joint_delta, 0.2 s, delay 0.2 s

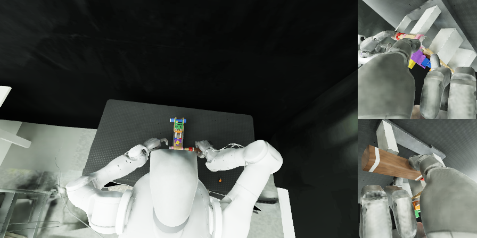R joints 116 -29 -74 112 -68 -41 -30, 377 -128 93, 2 24 -97, -100 3 -1, 20, tips -41 -82 194, -38 -110 194, -21 -77 97, -3 -80 91, 17 -87 79. L joints 25 -47 34 100 -103 -11 -5, 370 77 107, 2 -71 -71, 100 7 -4, 28, tips -44 82 194, -42 116 194, -20 80 100, 0 82 92, 19 85 84. Camera 52 -12 1242, 43 2 -90, 10 -99 2

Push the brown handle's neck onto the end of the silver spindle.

R500500500500500500500480t500500500i500500500m500500500 L506538487467485496498502t500500500i500500500r500500500l500500500
